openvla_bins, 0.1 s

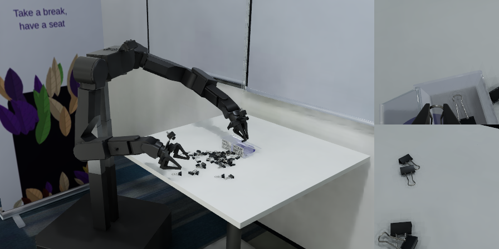R -17 161 1696, 88 43 -18, -34 32 -88, 99. L 284 63 1919, 41 83 -37, -90 29 -34, 10. Camera 802, 0 -94 -34

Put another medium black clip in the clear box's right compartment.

128 128 128 128 128 128 253 128 127 127 128 127 127 57
